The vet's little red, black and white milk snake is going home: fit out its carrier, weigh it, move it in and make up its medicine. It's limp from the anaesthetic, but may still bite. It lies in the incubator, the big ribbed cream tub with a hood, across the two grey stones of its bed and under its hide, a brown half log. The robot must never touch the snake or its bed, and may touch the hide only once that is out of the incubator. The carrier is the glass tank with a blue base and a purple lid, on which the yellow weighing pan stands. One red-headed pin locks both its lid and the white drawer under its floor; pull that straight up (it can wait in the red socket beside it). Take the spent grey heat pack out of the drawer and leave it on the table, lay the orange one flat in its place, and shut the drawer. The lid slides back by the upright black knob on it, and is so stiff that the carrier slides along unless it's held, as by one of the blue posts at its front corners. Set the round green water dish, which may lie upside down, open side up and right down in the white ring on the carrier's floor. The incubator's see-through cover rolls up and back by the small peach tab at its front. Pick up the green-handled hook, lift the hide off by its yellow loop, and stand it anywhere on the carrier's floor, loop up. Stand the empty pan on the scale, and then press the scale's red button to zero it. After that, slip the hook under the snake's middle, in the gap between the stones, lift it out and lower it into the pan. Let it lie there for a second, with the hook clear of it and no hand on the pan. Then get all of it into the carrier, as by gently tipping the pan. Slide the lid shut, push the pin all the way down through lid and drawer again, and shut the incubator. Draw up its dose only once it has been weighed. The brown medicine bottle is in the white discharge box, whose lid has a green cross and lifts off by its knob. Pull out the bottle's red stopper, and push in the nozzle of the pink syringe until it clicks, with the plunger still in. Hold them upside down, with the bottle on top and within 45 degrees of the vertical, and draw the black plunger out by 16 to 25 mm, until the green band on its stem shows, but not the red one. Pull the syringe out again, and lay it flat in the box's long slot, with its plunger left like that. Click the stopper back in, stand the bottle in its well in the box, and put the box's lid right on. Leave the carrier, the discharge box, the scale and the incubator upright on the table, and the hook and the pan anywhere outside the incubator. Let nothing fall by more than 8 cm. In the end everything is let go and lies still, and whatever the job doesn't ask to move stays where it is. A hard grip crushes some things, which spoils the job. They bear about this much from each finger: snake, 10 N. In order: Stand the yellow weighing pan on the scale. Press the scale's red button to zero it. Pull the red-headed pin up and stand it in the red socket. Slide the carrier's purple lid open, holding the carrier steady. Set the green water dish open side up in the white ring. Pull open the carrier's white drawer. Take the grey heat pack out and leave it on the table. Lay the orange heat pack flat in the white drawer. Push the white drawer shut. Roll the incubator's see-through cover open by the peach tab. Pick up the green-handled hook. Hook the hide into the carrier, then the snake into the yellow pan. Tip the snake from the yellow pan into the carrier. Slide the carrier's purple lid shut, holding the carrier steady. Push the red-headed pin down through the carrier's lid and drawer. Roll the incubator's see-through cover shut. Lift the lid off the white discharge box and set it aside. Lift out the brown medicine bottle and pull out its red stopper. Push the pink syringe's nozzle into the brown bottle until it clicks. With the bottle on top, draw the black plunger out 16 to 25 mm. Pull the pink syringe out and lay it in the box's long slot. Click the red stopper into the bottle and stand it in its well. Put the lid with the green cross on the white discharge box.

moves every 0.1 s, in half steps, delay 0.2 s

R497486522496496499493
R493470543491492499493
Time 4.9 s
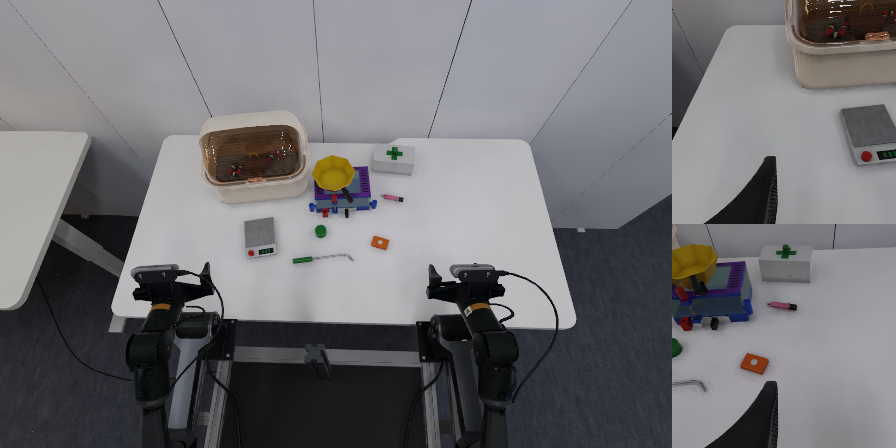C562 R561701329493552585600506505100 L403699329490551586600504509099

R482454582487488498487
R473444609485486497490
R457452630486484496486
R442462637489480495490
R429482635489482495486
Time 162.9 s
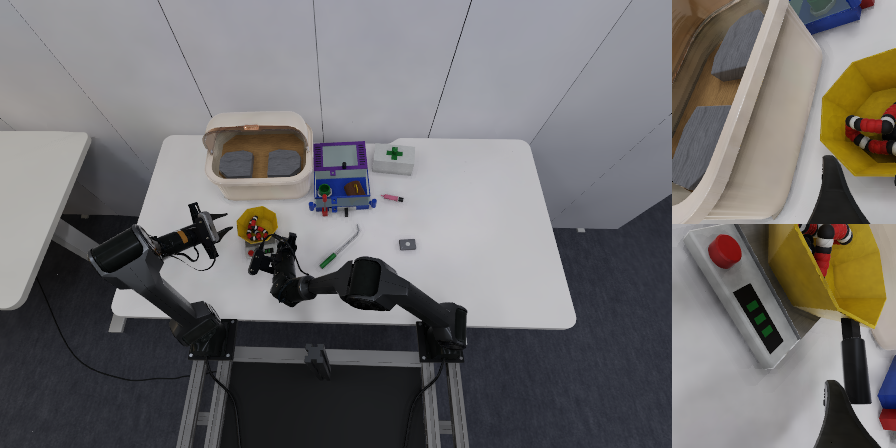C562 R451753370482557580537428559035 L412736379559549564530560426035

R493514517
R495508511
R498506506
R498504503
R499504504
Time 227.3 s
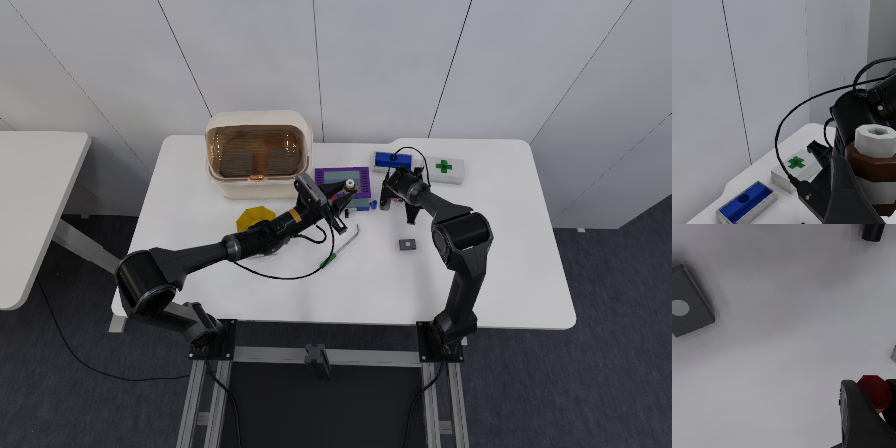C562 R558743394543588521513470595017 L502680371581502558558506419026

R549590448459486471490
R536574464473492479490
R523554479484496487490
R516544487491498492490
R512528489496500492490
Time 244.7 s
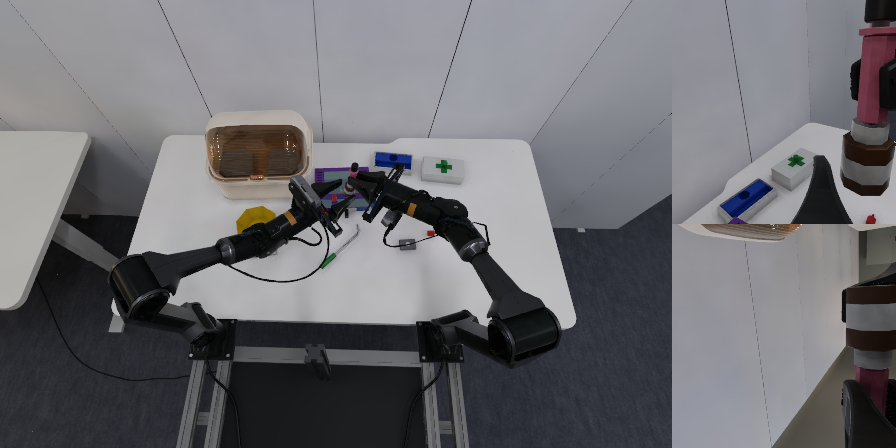C562 R501668371413506550450494414014 L497679368581502559559505419045

R545486518455518539490 L480482479492500502488
R558486524433522557490 L492488490493500503494
R561488524425522566490 L496492495
R552492520423518569490 L501490496
R545494515422514573490 L502488497
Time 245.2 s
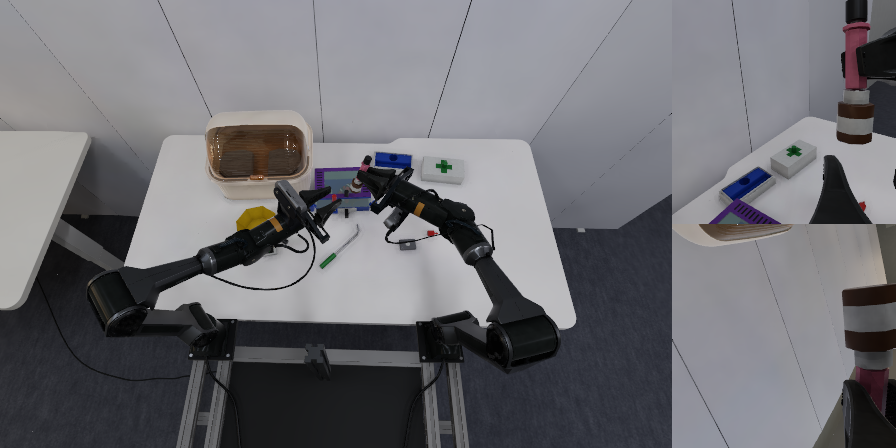C562 R509666374419501559447457427014 L492678365580505559559502420034

R536498512424508574490 L502488497
R528500509423504576490 L502488497
R516502506423498576490 L502490497
R508504503425496577490 L502494497
R497506498425492577490 L502498497
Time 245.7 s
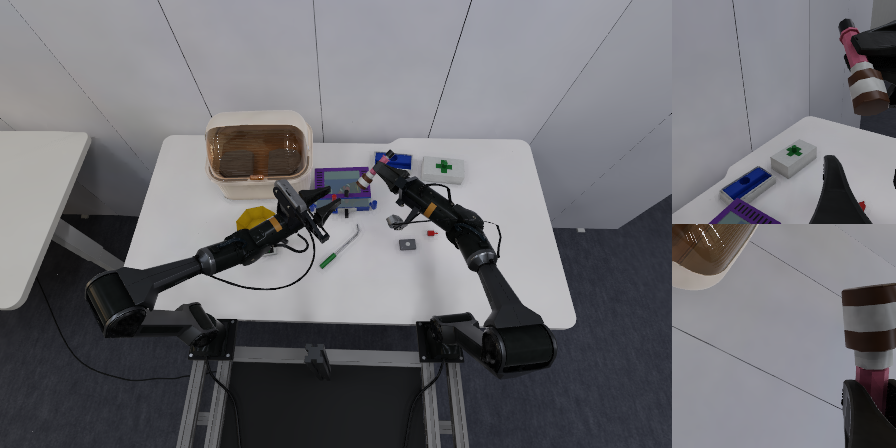C562 R516666376425496566472411463014 L492677365580505559559502420034

R491508496423488576490
R481508492423484576490
R472510491421480575490
R466512489420476574490
R461514491421474572490
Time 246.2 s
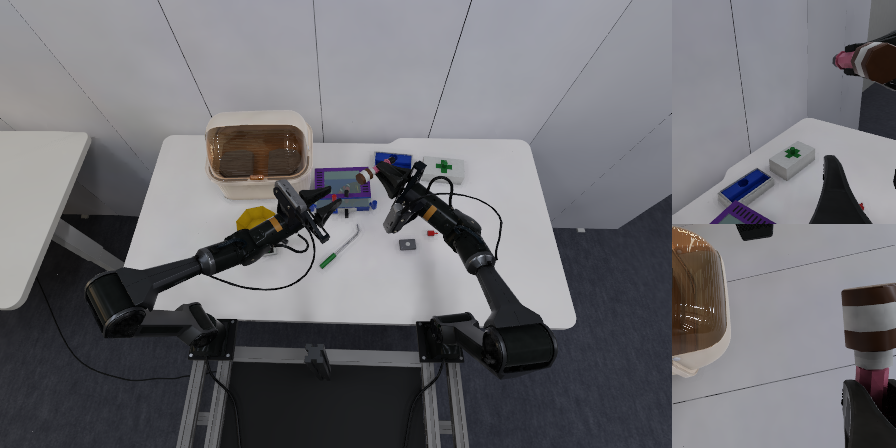C562 R515666376426490566528406518014 L493676364581504559559502419034

R457512488419472571490
R453510488419472568490
R450506488417470567490
R448504487418468566490
R453502491427470559490
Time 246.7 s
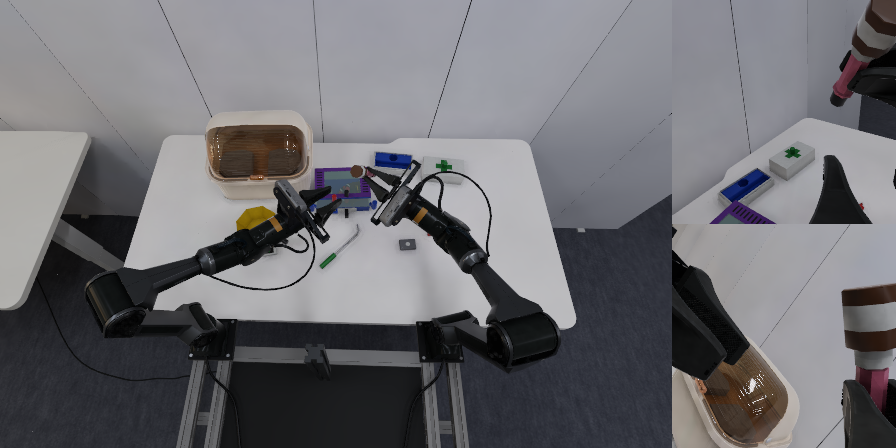C562 R507667373421487560557451566014 L493676364581504559559502419034

R458496491437474552490
R472496496460482531490
R482496498480490516490
R490496501494494506490
R490498501
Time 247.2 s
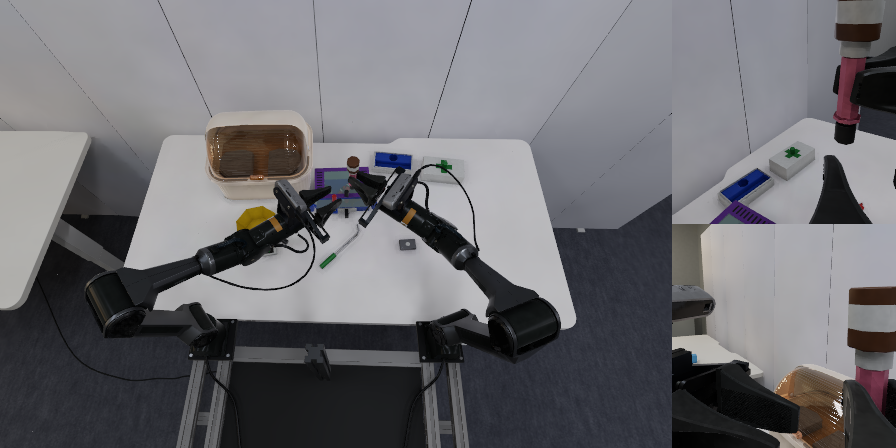C562 R501667371418484555556497583014 L493676364581504559559502419034

R492500502
R492500502
R493500500
R496500499
hold
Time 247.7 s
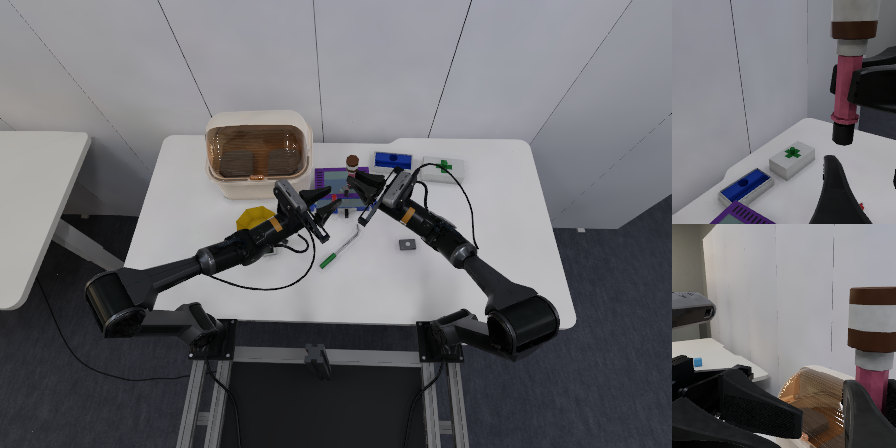C562 R500667372417483554555499584014 L493676364581504559559502419034

hold
hold
hold
L519502515
L538506530
L549506538
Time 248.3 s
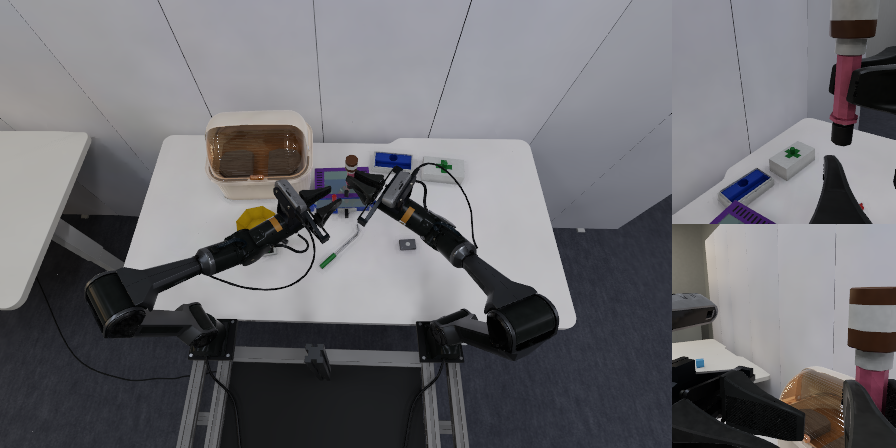C562 R500667372417483553554499584014 L493676364581504559559502419034

L549506538
L541502529
L532500524
L520498513
L512498508
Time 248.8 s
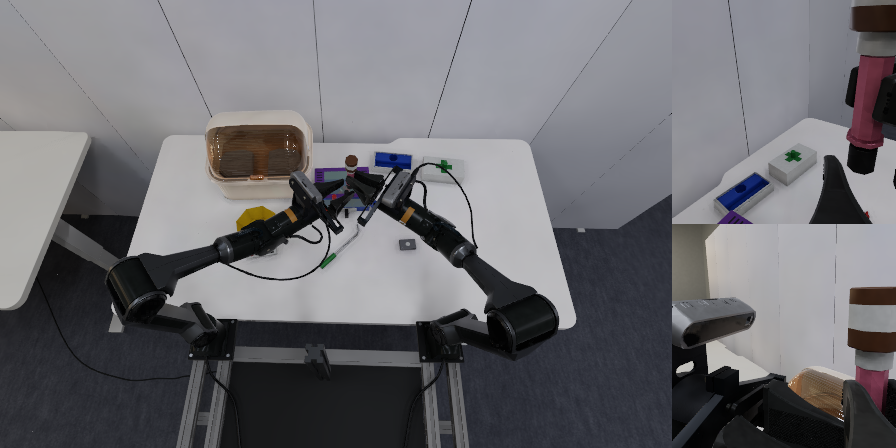C562 R500667372417483553554499584014 L501678371581506559559502419034

L507498504
L505498503
L505498503
L505498503
L503500502500500500466
L502500501500500500466
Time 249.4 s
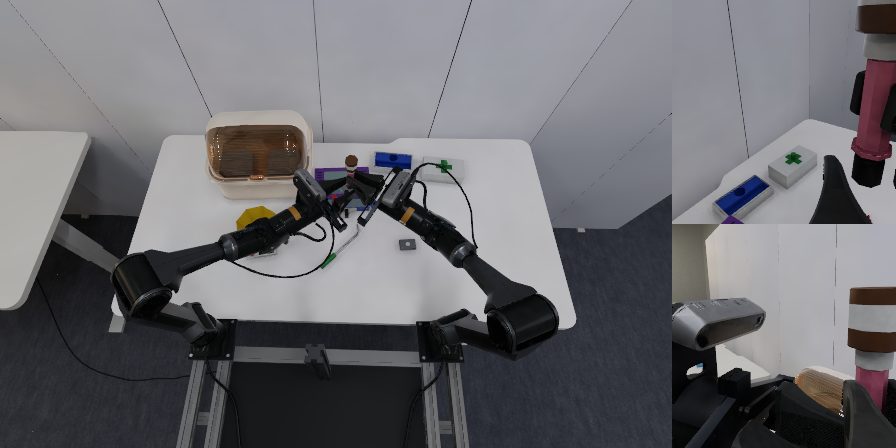C562 R500667372417483553554499584014 L502678372581505559559502419034

L502500501500500500480
L502500501500500500485
L502500501500500500485
L500500500500500500485
L500506500
L500514500
L500520500
L500526500
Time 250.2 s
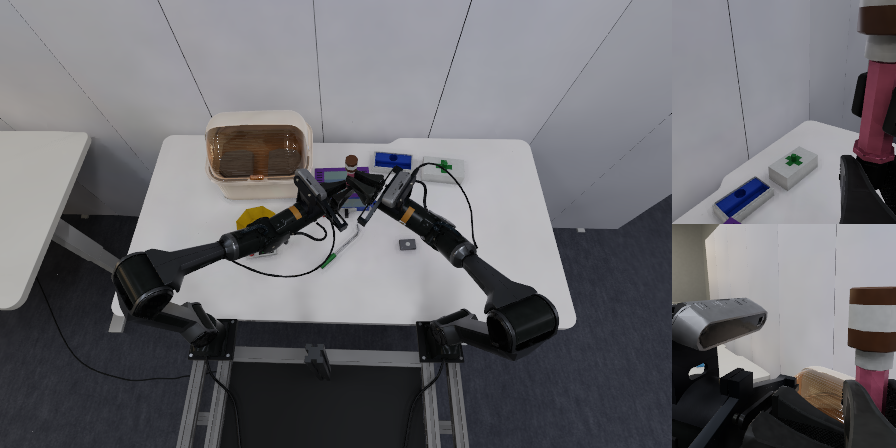C562 R500667372417483553554499584014 L503678372580505559559502419015

L498532499
L498536499
R498496499 L498540499
R499494497 L498542499497500505490
R499492497 L498540499497500508490
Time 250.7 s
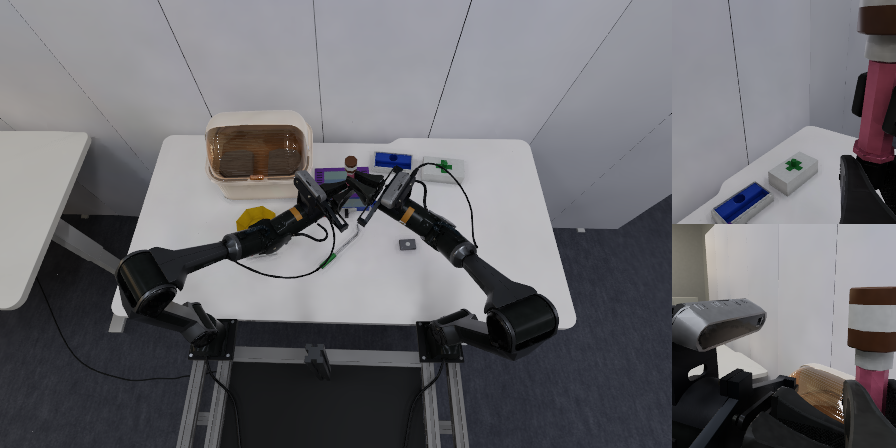C562 R500668372417485553554497584014 L503679372580501559559501420015

R499492497 L497536498496500509490
R499492497 L497534498496500509490
R499492497 L497532498496500509490
R499494497 L497532498496500509490
R499494497 L497532498496500509490
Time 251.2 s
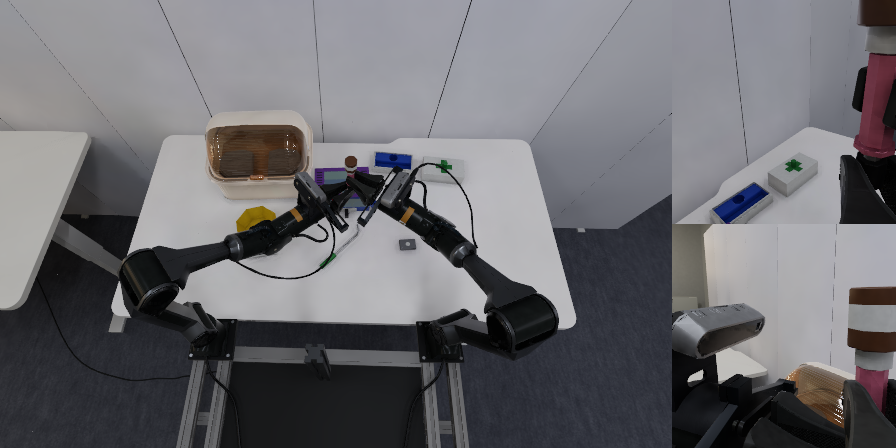C562 R500668372417485554555498584014 L503680372580501559559501420015

R499494497 L497530498497500508490
R499494497 L498524499498500506490
R499496497 L500516500
R499496497 L500508500
L500504500
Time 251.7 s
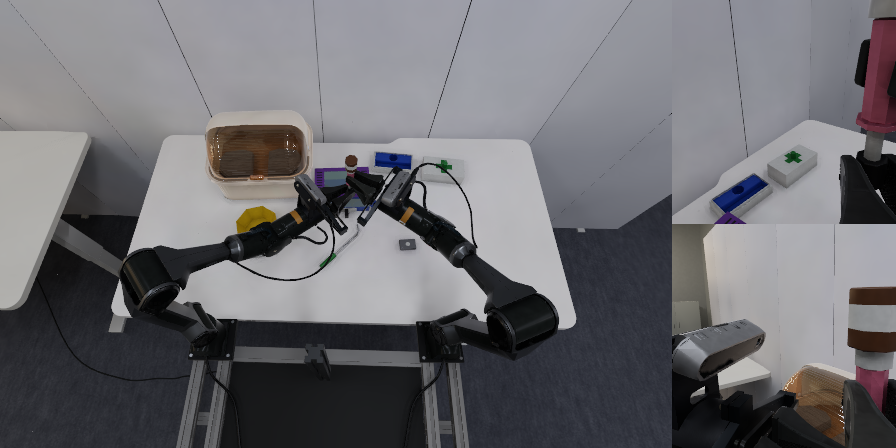C562 R500667372417484554554501584014 L502683372580504559559500420015

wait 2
L500502500501500503519
L500502500501500503519
L500502500499500502515
R504510508501506496490 L498486499497500493500
R505516511499506494490 L498478499498500492500
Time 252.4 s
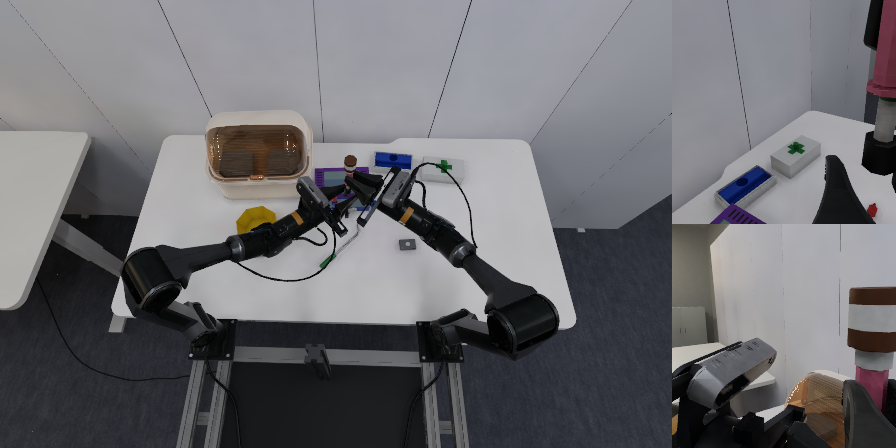C562 R499665371416481551552500585014 L502686372580507559559504420032

R505516511499506494490 L500478500498500492500
R506514509496504495490 L500480500500500493500
R504514508498504496490 L482480488502500494500
R502510504 L465480477
R502508501 L453482469
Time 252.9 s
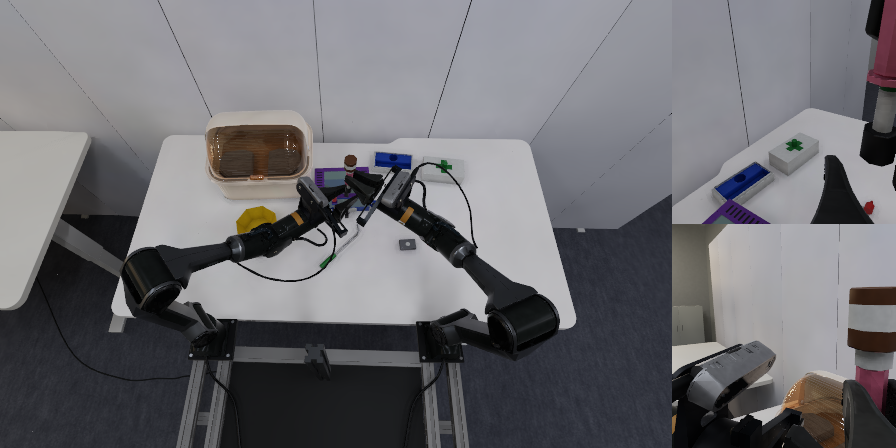C562 R500666371417482553554499584014 L502685372580507559559502419033

R502504501 L451488470
R514492497526508483490 L459482475502500501509
R525480495553516468490 L467480481499500504509
R533478493573524452490 L477482487498498506508
R536482493580526445490 L483488493498498506500
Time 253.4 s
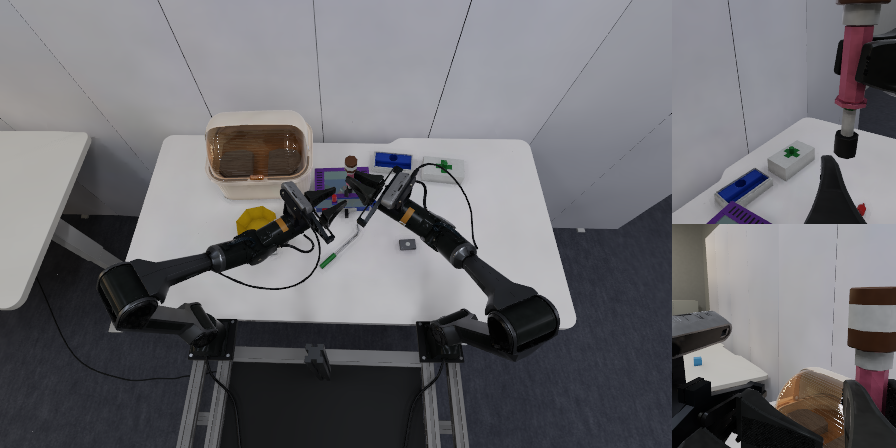C562 R501665371418483554556488582014 L494679365581503558558503419041

R538492497578528441490 L488496499
R540498501576528440490 L493498503
R541506503574528436490 L498498503
R542510506572530435490 L498498503
R539514509570528431490 L498498503
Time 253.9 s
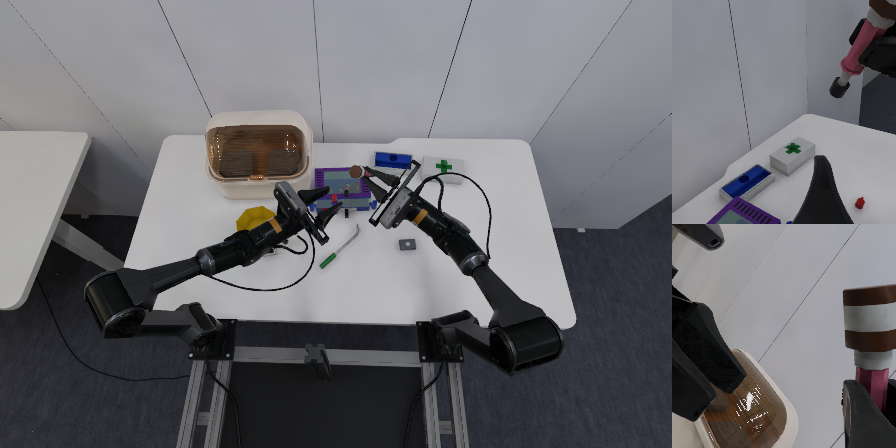C562 R510663371422484560552429548014 L492678364581506559558504419045

R538516511568528430490 L498498503
R533520512568524427490 L498498503
R530522513566522426490 L498498503
R519522511564518425490 L499496502
R513522509563514424490
